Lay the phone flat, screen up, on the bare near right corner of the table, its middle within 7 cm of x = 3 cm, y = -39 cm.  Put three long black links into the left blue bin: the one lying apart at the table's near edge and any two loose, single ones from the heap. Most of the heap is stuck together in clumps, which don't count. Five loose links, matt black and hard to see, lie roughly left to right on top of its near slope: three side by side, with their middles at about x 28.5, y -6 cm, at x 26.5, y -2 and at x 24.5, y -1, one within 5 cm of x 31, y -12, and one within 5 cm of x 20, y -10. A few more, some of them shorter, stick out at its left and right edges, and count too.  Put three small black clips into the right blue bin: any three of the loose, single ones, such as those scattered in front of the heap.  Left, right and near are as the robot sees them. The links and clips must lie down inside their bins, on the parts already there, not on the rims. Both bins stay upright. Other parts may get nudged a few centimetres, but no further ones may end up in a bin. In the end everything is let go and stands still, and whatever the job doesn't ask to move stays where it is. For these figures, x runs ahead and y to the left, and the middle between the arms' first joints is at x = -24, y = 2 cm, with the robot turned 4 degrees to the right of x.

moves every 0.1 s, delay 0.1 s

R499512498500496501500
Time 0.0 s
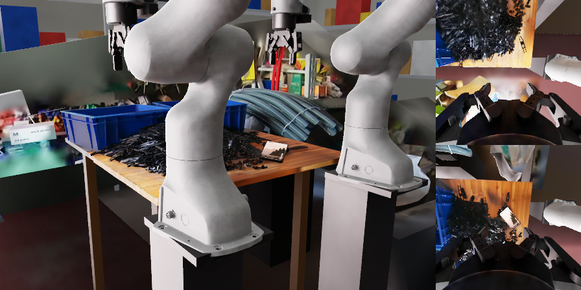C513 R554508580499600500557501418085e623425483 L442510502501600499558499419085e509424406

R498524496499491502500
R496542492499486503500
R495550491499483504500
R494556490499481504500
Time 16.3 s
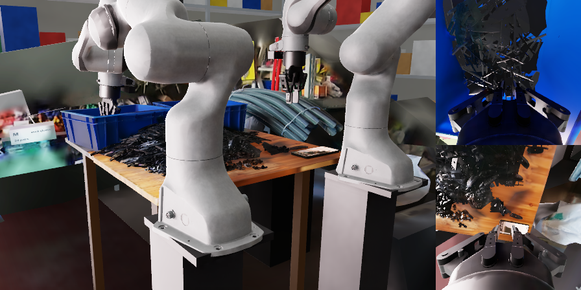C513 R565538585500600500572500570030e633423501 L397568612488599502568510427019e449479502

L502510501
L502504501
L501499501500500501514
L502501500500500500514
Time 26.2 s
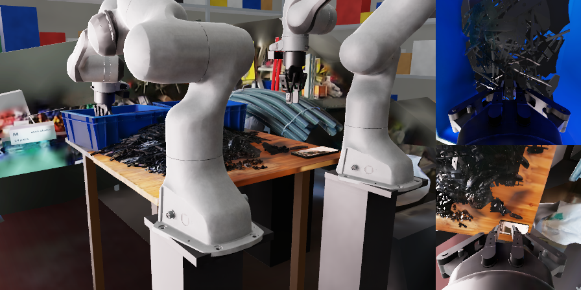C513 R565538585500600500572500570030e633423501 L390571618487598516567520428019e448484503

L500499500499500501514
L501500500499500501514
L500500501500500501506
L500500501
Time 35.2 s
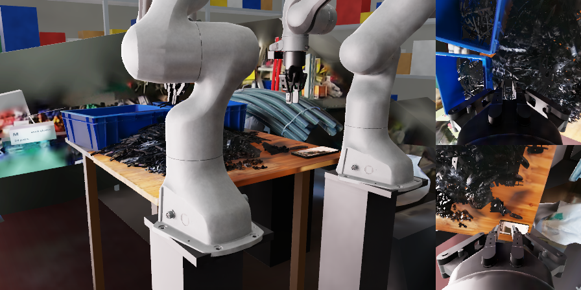C513 R565538585500600500572500570030e633423501 L454540607482597518568525431019e475437486

L446497539
L444501538
L445502538500501501490
L452511535
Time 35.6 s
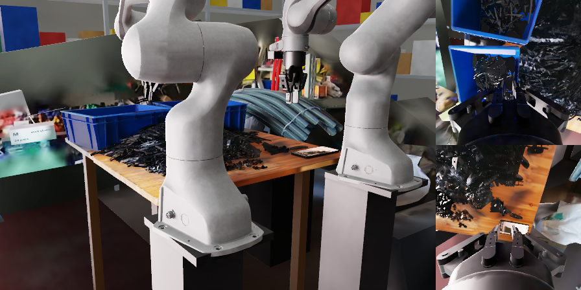C513 R565538585500600500572500570030e633423501 L433539620482596520567526430019e467448495

L459520530500501501490
L473533522
L483539516
L493544509
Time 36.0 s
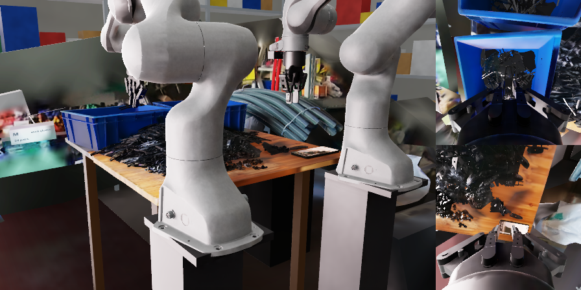C513 R565538585500600500572500570030e633423501 L417552630482596519566526429019e461469504

L496543507
L497535504
L497526504
L498517503
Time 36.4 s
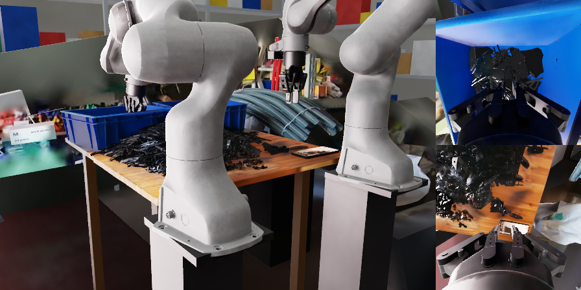C513 R565538585500600500572500570030e633423501 L416566632482596520566527429019e460478508

L500515502
L500509502
L499503501
L499499501500500501514
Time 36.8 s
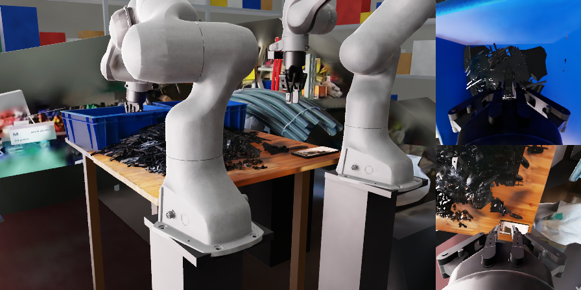C513 R565538585500600500572500570030e633423501 L416571632482596520566527429019e460482508

L500500500500500501514
L500501500500500501514
L500501500500500501506
hold
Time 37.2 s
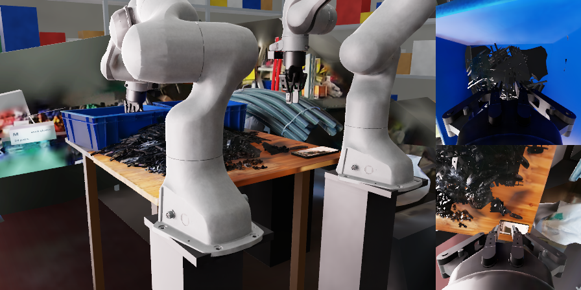C513 R565538585500600500572500570030e633423501 L416570632482596520565527429033e460482508

hold
hold
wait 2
R494505490500496499492 L501485499
R488510480500491499492 L502470498
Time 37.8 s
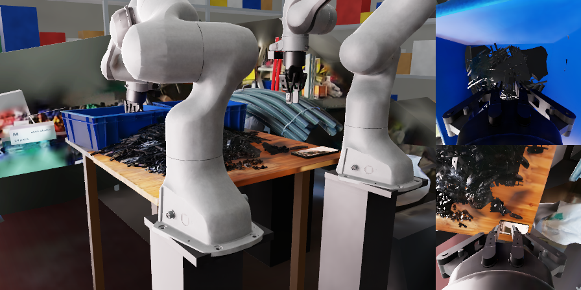C513 R565538584500600499570500571027e633423502 L416569632481596520565528429032e461479508

R479518466500485498495 L504449495
R476521461499482498500 L505440492
R471523459499480497500 L510445475498501498500
R467524461499479498500 L513454459497501496500
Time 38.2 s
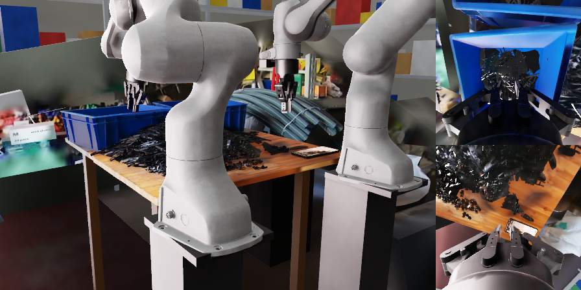C513 R557545570503600499553499585022e632422505 L417549630480596520565528430032e462467503

R468524464499479497500 L515476440496502495500
R471523466498479497500 L515490435496502495500
R472523464499483498500 L515500431495502495500
R471525460499487499500 L514497433496502495500
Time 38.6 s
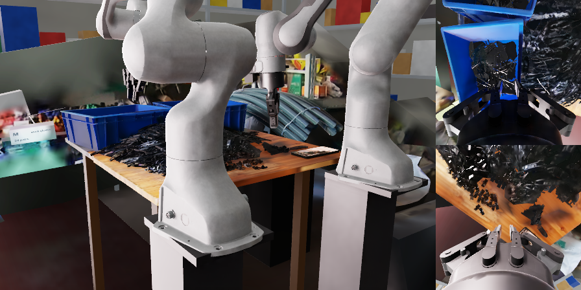C513 R543556553508600499521499598022e620418514 L424539602487598513565518426032e465441486

R476527459500490499500 L510489433496502495540
R481527461499492499500 L507487433496502495540
R489520471499494499500 L503485434496502495540
R494515478500496499500 L501483434496502495540
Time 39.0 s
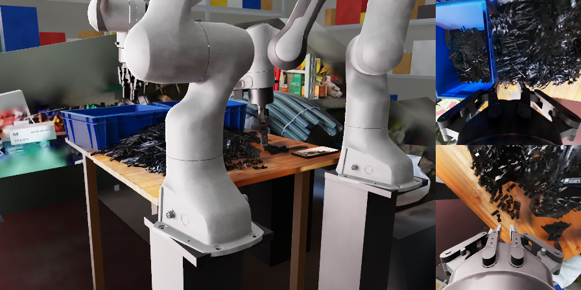C513 R536565538510599499508500600022e606417518 L426534578493599507565510425049e470428470

R498506491 L500482438496502496532
R499502497 L500482442496502496523
R500501501 L500488458497502496514
L500491470498502497505
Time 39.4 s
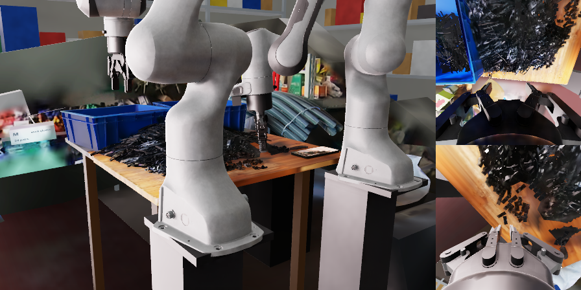C513 R535568534511599500506499600022e601416518 L426526550499600500563501423085e479419454

L500497488
L502499498
L501500503
L501500503
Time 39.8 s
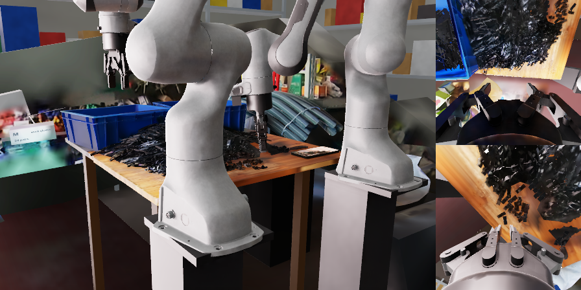C513 R535568534511599500506499600022e601416518 L426526546500600499563500422085e481418450

L501500503
hold
hold
hold
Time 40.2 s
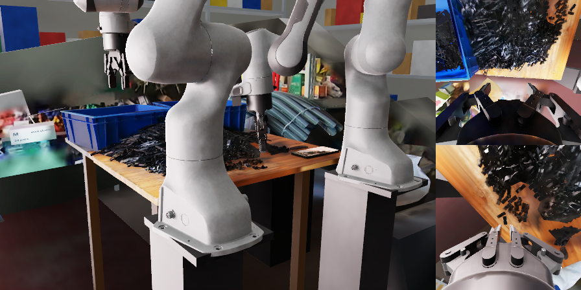C513 R535568534511599500506499600022e599417518 L426526547500600500562500422085e481418450

hold
R501506499499495500500
R501511499499491500500
R501517498500492500500
R500517498500493500500
R501517499500496500500
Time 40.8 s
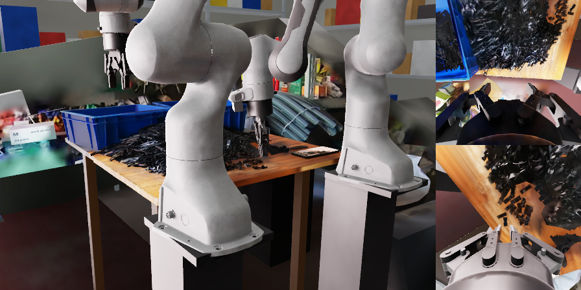C513 R536574534511599500494500600022e592417519 L426526547500600500562500422085e481418450

R501517500
R500513500
R499510499
R499505499
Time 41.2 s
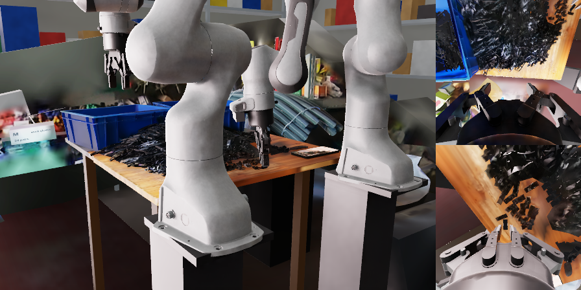C513 R536579534511599500493500600022e583419519 L426526547500600500562500422085e481418450

R500503499
hold
hold
R499500499500500500478
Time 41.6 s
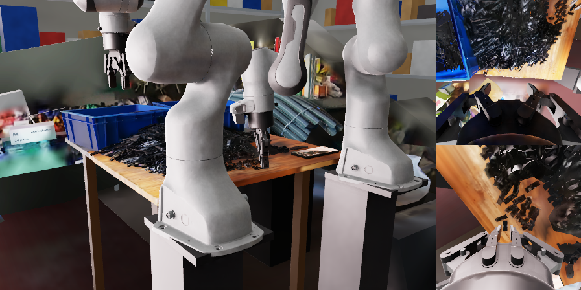C513 R536580534511599500493500600022e582419519 L426526547500600500562500422085e481418450

R499500499500500500478
R499500499500500500482
R500500500500500500491
R500497500500500500490
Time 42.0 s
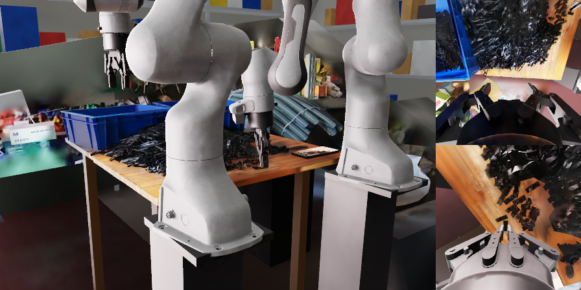C513 R536580534511599500493500600010e583419519 L426526547500600500562500422085e481418450

R500495500500500500490
R499486500
R500480500
R500474501
R501473501
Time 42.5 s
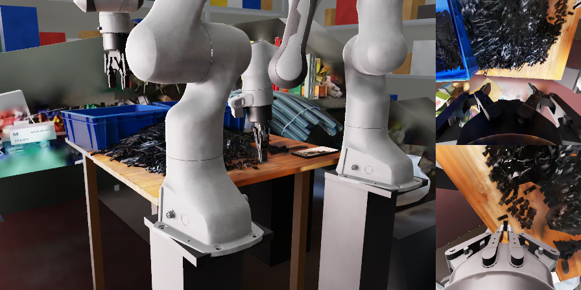C513 R535573533510599500493501600010e591417519 L426526547500600500562500422085e481418450

R501483501
R502494500
R502502500
hold
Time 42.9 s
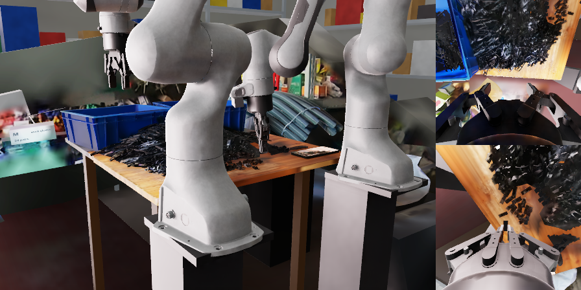C513 R536569533511599500493501600010e600416519 L426526547500600500562500422085e481418450

hold
hold
hold
R495492512501502501490
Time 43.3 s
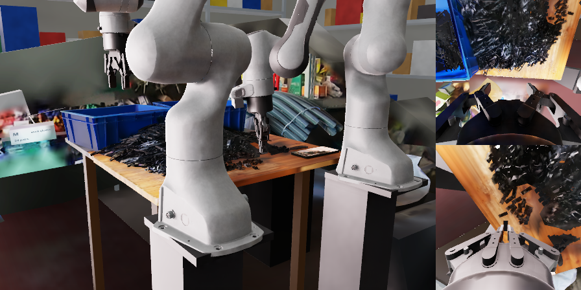C513 R536569533511599500493500600010e600417519 L426526547500600500562500422085e481418450

R490485523501503501490
R483474541500505501490
R479470549500506501490
R474470555500505501490
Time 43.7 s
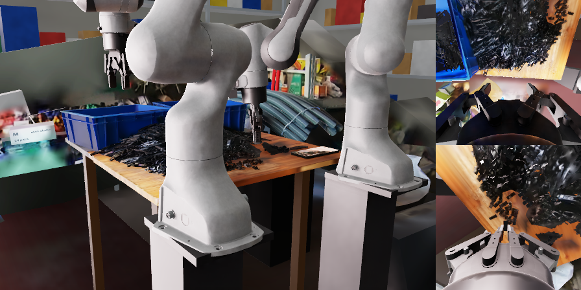C513 R530562545508600501499499600010e602417519 L426526547500600500562500422085e481418450

R474473554500504501490
R473480556500507501490
R472483559501510502490
R471486560500509502490
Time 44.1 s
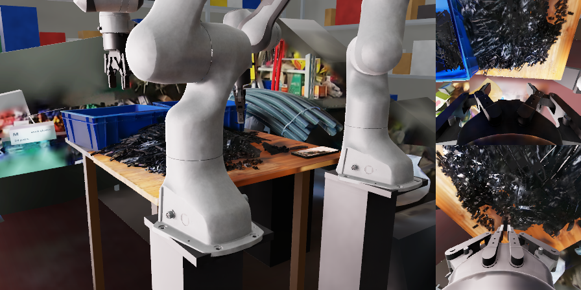C513 R517550572505600502512497599010e595417523 L426526547500600500562500422085e481418450

R471487559500508502490
R471488560500508502490
R471488560500507502490
R470488560500507502490
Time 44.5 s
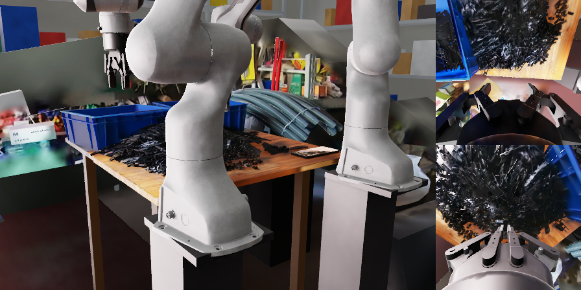C513 R505544597502600503524497597010e580421528 L426526547500600500562500422085e481418450

R470487561500508501490
R471488561500509502490
R471489561500509502490
R473493563500507502490
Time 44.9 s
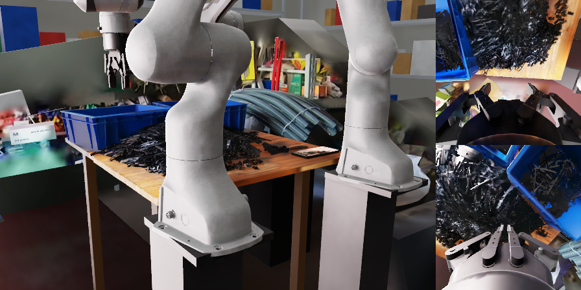C513 R495540620500600504536497593010e566429535 L426526547500600500562500422085e481418450

R473496563500506502490
R474500564500507502490
R476501565500507502490
R478511557500506502490e484552545
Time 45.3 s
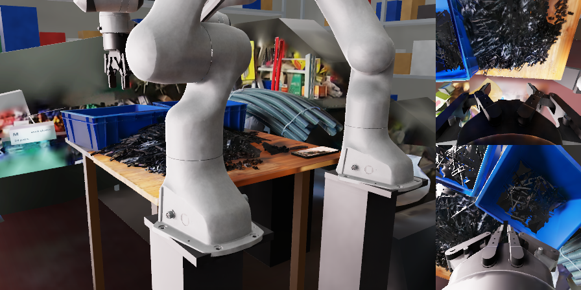C513 R484539650497600505547497588010e553447550 L426526547500600500562500422085e481418450

R480520548500506502490e489555543
R486534531500504501490
R488540519
R491544508
